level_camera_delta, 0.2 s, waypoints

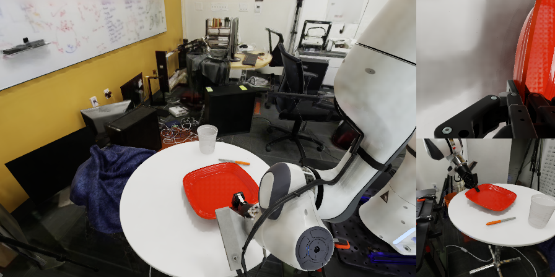R 90 559 389, -23 69 68, -27 -72 64, 7. Camera 601, 1 58 81, 100 -1 0

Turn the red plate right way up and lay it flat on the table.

R496506504500502501493
